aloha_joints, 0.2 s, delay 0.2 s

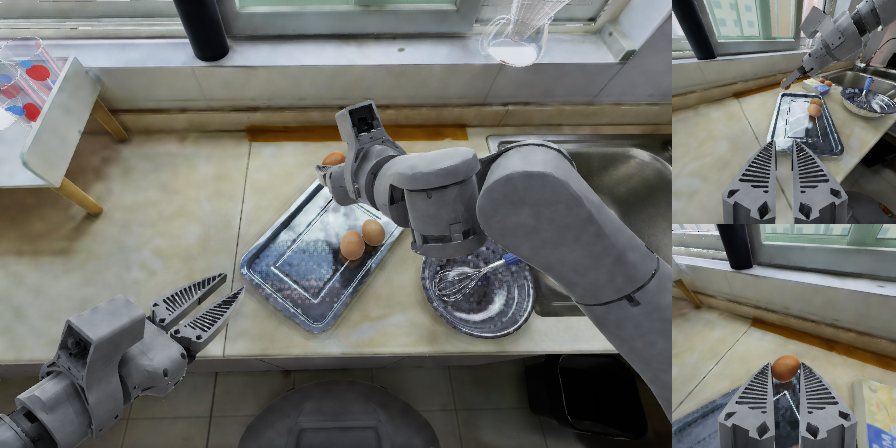R joints -8 -26 -45 -96 78 -56 -43, 688 -3 83, 66 27 -71, 37 -93 0, 48. L joints 89 58 -16 -141 -55 37 2, 459 164 87, 69 -45 -57, -55 -84 0, 29. Base. Camera 322 4 560, 46 -1 -89, -2 -100 0
[1.555, 1.015, -0.276, -2.457, -0.955, 0.654, 0.028, 0.24, -0.141, -0.459, -0.793, -1.669, 1.360, -0.979, -0.745, 0.40, 0.000, 0.000, 0.000]

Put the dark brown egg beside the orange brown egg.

[1.555, 1.015, -0.276, -2.457, -0.955, 0.654, 0.028, 0.25, -0.143, -0.457, -0.783, -1.676, 1.365, -0.992, -0.754, 0.37, 0.000, 0.000, 0.000]
